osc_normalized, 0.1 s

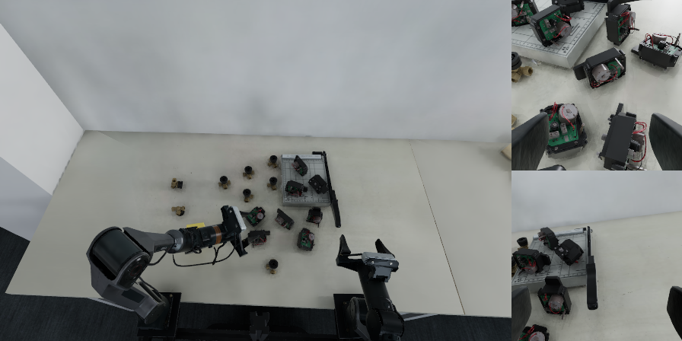R 179 -293 150, 96 0 -28, -4 -99 -13, 99. L 245 31 76, 43 -71 -56, -89 -43 -15, 73. Camera -94 -2 937, 54 2 -84, 4 -100 0

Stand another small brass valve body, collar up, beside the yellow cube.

[0.000, 0.000, 0.000, 0.000, 0.000, 0.000, -1.00, 0.055, 0.061, 0.013, 0.014, -0.016, 0.086, -0.49]
